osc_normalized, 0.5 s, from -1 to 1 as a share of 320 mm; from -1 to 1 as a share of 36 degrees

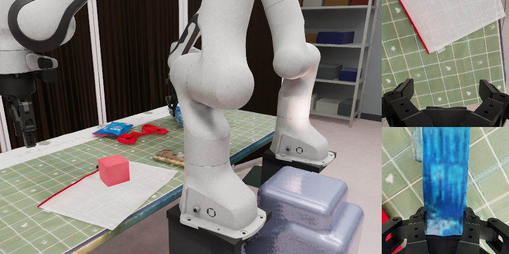R 549 -253 56, 1 1 -100, -51 -86 -1, 40. L 299 548 212, 0 0 -100, -98 19 0, 85. Camera -446 832 467, 62 -72 -31, -76 -65 0

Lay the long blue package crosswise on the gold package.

[-0.041, 0.050, 0.090, 0.006, 0.004, -0.006, 0.06, 0.000, 0.000, 0.000, 0.000, 0.000, 0.000, -1.00]
